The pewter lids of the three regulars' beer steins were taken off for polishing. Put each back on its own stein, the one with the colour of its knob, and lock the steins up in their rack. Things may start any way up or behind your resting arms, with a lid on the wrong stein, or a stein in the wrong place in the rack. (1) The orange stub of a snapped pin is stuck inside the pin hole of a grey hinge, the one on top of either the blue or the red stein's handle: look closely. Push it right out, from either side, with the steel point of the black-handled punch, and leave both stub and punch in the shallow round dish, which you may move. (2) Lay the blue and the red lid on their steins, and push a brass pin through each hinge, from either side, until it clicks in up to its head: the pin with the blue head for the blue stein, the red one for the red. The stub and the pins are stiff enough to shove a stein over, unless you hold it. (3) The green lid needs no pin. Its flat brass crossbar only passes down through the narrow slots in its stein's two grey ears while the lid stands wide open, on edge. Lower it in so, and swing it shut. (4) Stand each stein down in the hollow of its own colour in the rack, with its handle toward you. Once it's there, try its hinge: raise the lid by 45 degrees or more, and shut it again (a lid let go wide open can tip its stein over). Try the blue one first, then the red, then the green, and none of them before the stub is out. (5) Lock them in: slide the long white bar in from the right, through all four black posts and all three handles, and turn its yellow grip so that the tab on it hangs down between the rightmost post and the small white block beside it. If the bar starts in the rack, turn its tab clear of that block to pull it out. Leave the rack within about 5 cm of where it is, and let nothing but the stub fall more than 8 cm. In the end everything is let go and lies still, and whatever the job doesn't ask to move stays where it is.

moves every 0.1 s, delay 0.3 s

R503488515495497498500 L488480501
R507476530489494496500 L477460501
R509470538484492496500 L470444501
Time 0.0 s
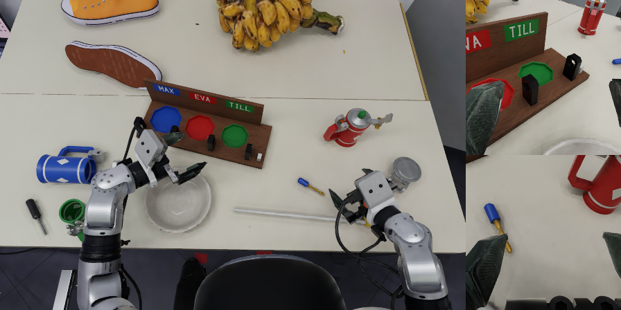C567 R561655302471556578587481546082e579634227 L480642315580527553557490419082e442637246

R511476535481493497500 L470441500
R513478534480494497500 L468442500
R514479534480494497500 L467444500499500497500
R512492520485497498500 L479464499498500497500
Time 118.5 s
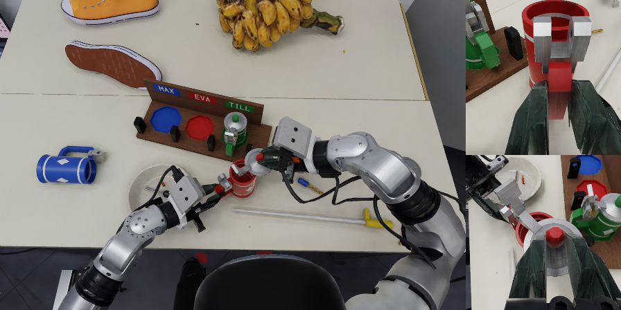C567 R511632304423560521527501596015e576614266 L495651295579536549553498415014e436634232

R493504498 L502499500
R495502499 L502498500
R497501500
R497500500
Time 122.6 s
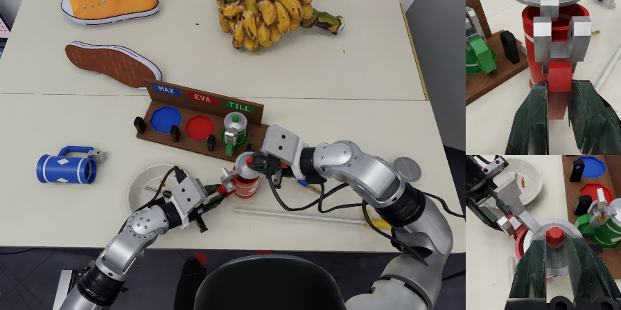C567 R507635304422559523528499596015e574618267 L496651294580535548552499415014e436635232

hold
hold
hold
R501499499500499500490
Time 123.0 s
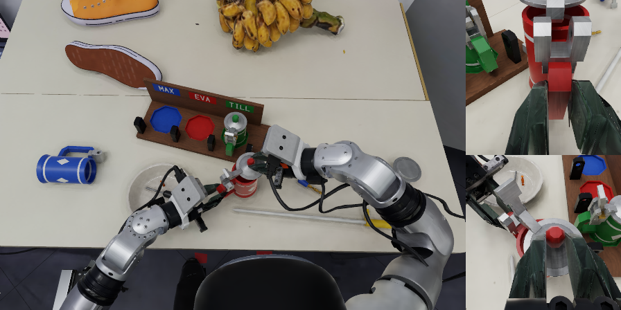C567 R507635304423559523528500596015e574618266 L496651295580535549553499415014e436635232

R502498497499497501490
R502498498
hold
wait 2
R500500502
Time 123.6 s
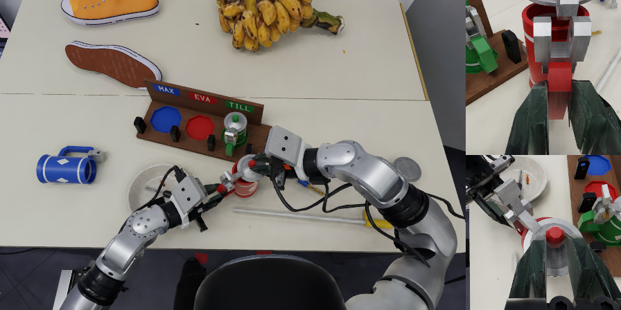C567 R508635302422559520525501597015e575617266 L496651295580535549553499415014e436635232

hold
hold
hold
hold
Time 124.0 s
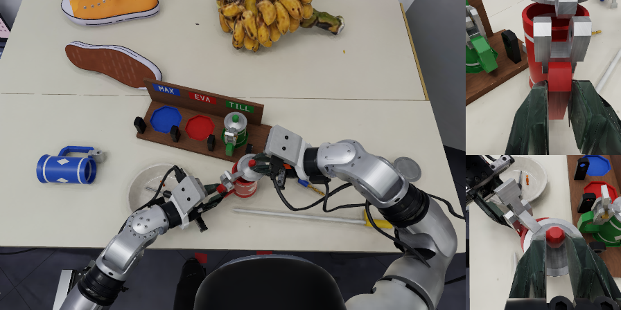C567 R508635303422559520525501597015e575617266 L496651295580535549553499415014e436635232

R500500501
R500501501499500499490
hold
hold
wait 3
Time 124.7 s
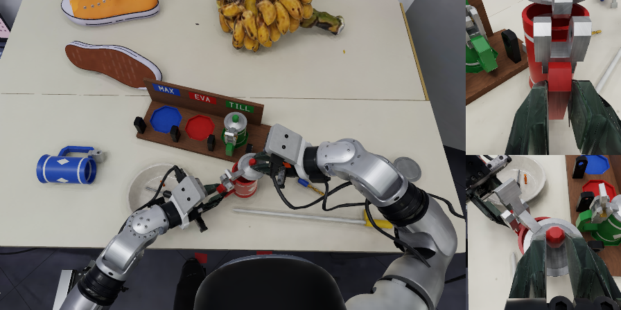C567 R508635303422560520526501597015e575617266 L496651295580535549553499415014e436635232

R498500499500500502490
R497502498499499503490
R495503498
R494502497
R493504496
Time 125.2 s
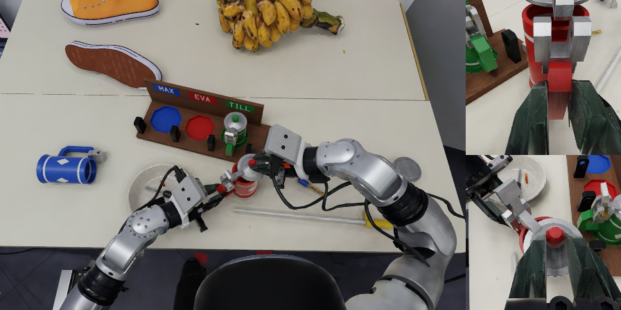C567 R508636303422559519526503597015e574617266 L496651295580536549553499415014e436635232

R493506494
R494505495
R495504495
R497505496
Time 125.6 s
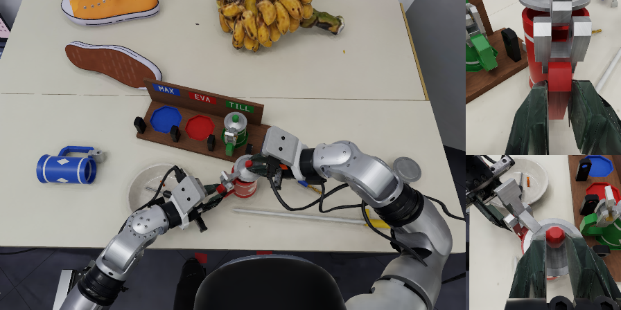C567 R506637302421558519525502597015e574619266 L496651295580536549553499415014e436635232

R498506496
R498504497
R498502498
R499502497
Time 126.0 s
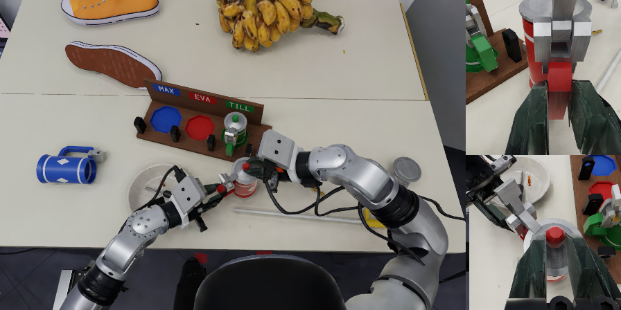C567 R505638302421558519526502597015e573620266 L496651295580536549553499415014e436635232

R499502498
R499502498
R499502498
R500501498
hold
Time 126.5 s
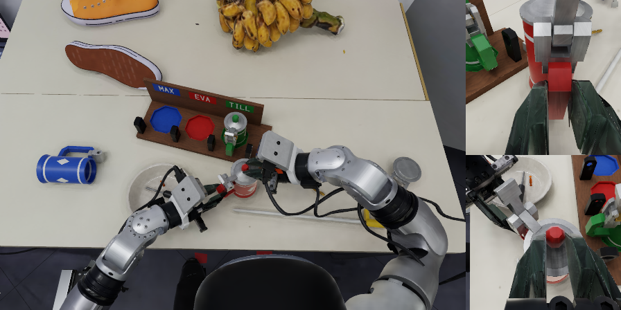C567 R505638301421558519525503597015e573620266 L496651295580536549553499415014e436635232

hold
hold
hold
R500501499500500500526
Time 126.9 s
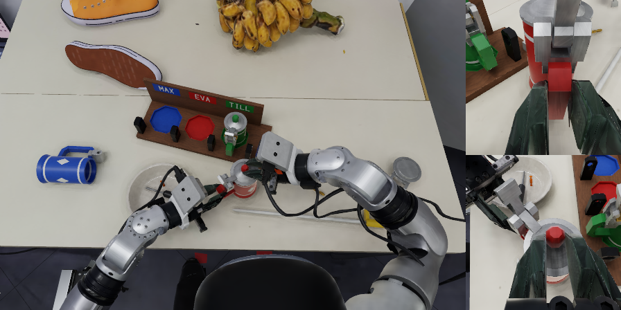C567 R504638301421558519525503597014e573620266 L496651295580536549553499415014e436635232

R499502498500500499526
R505495497500500499520
R511488497
R514481497
R515480496
R509486497
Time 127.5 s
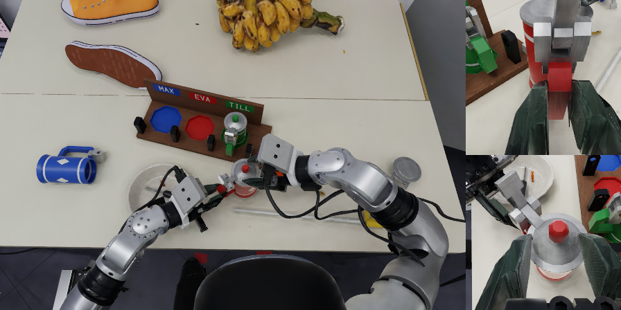C567 R506639300422559519525503597039e574620265 L496651295580535549552499415014e436635232

R503491499
R499496500
R500497501
R500497501
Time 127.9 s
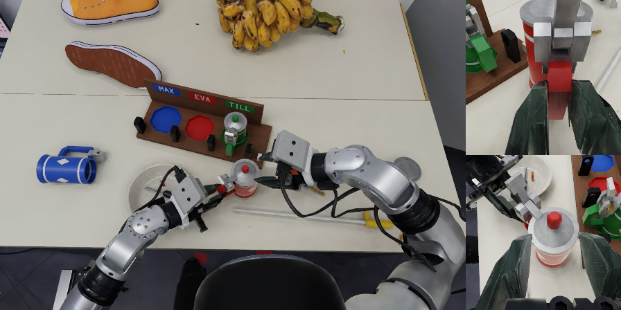C567 R510634299422559519525503597039e577616264 L496651295580535549553499415014e436635232

R500497501
R500497501
R500498501
R500499501
hold
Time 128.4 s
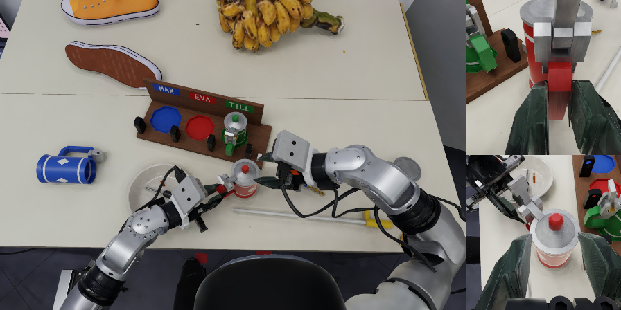C567 R510633299421559518525503597039e577616263 L496651295580536549553499415014e436635232

hold
R511495510506500499500
R522490519512499497500
R526489524514499497500
R527491524515499496500
R529491524515499496500
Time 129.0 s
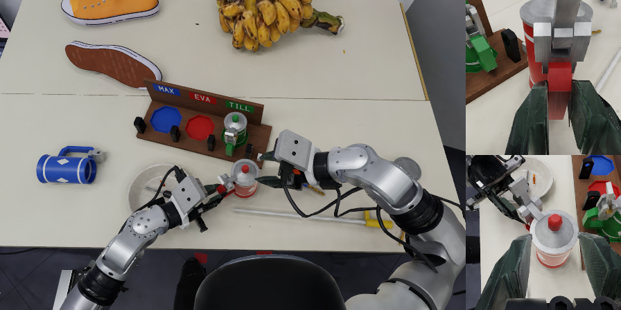C567 R512632300421558520524499597039e578615263 L496651295580536549553499415014e436635232

R527492522514500496500
R529492522515499495500
R533491522517498494500
R527493517514498494500
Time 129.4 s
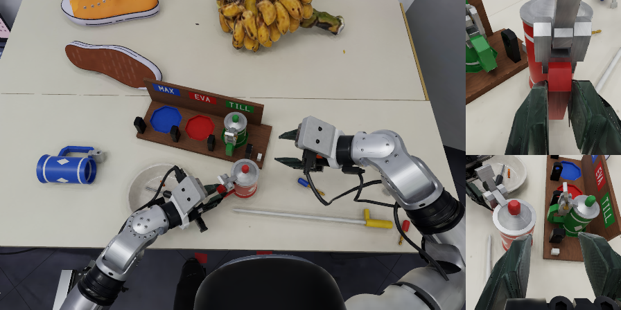C567 R522627310423556531523479595039e581612259 L496651295580536549553499415014e436635232

R527496513515496493500
R530498511516495490500
R535500509518494487500
R534501506518493486500
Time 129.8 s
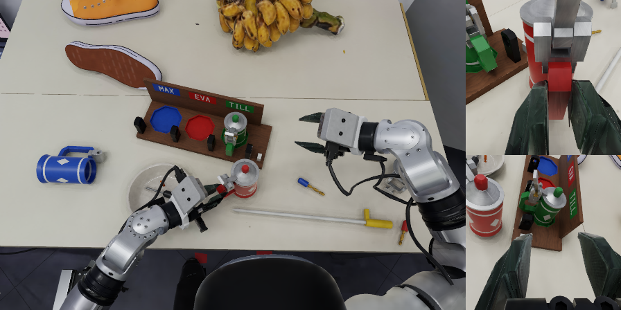C567 R530625316425554537519464591039e583611257 L496651295580536549553499415014e436635232

R532504501516491485500
R530505498515491485500
R529508494515491484500
R528509492514491483500
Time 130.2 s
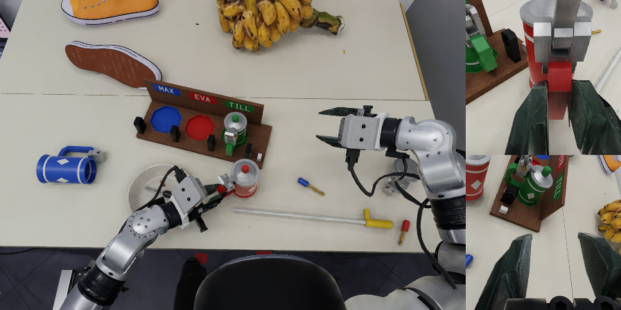C567 R541625319429555543506444583039e584611255 L496651295580536549553499415014e436635232

R526510490513490483500
R526510489513490483500
R527513486511490482500
R527513485510489481500
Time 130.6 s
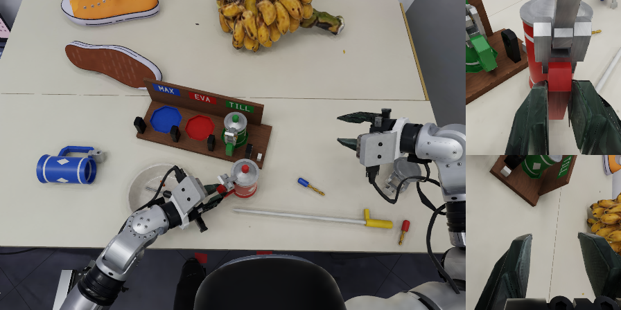C567 R552628317435560546483429569039e585610252 L496651295580536549553499415014e436635232

R528515482508489481500e502501492
R530517480506489480500
R531519477503490480500
R531521475500490479500
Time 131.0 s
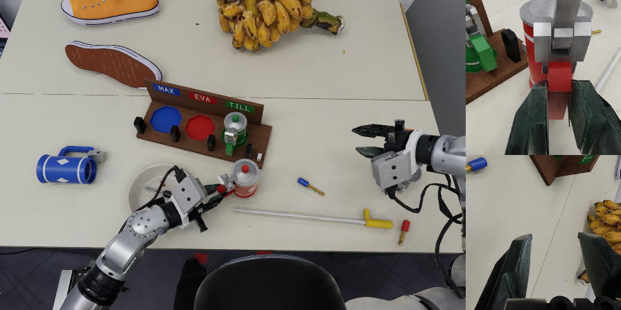C567 R561632312442567547460427555039e587610249 L496651295580536549553499415014e436635232

R521514482499494486500
R520514481497495486500
R523518477495495484500
R519515480496496487500
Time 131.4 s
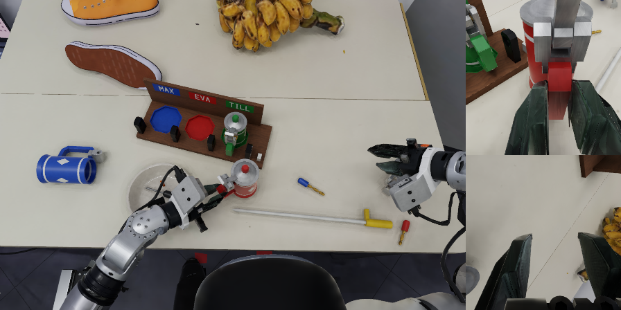C567 R571638305453577543439436547039e587609246 L496651295580536549553499415014e436635232

R519515479494496487500
R521517476492495484500
R517514480493496487500
R518515478491496486500
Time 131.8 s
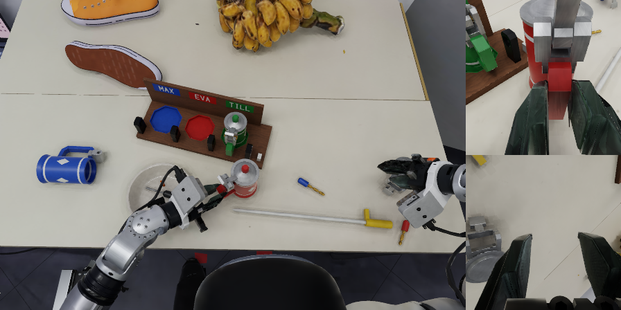C567 R577643299463585538428448546039e588609244 L496651295580536549553499415014e436635232

R521518474489497484500
R516515479491497488500
R515513481492497488500
R516513480492498488500
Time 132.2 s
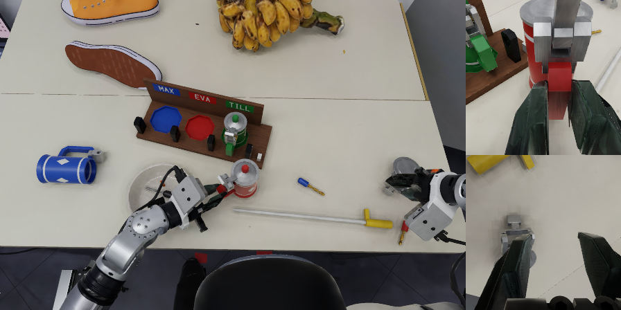C567 R583648293475592530420463546039e589608242 L496651295580536549553499415014e436635232

R517515477491498488500
R511509486494498492500
R509508488495498493500
R509510487494499493500
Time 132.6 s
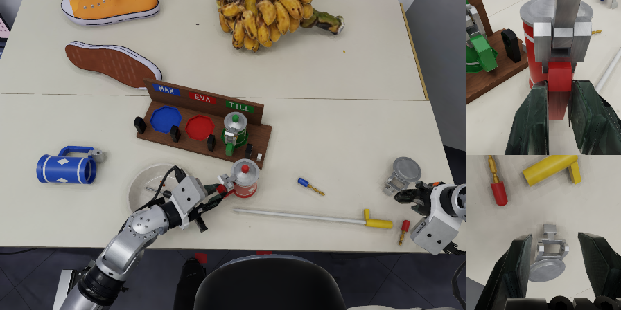C567 R589653285490597520414481547039e589608239 L496651295580536549553499415014e436635232

R509510487494499494500e501495495
R508509488495499495500e501494496
R508508488495499495500
R506507490496499495500
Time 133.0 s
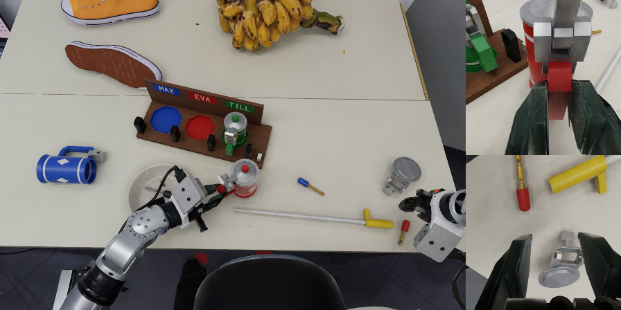C567 R591655283495598517412488545039e589609238 L496651295580536549553499415014e436635232

R506506491496500495500
R507507490496500495500
R506506492496500496500
R504504494497500498500
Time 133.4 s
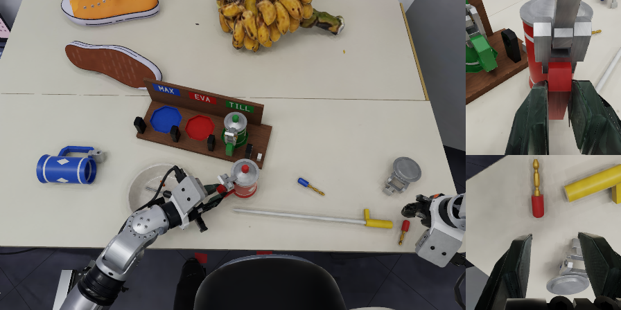C567 R594657280501599513410495544039e589608237 L496651295580536549553499415014e436635232

R503504494497500499500e500495499
R503503494
R503503494497501498500
R502503495
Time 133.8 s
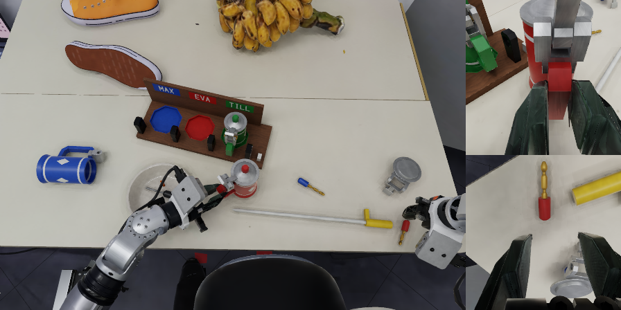C567 R594657280502599512410497544039e589608237 L496651295580536549553499415014e436635232

R501502496
R500501498
hold
hold
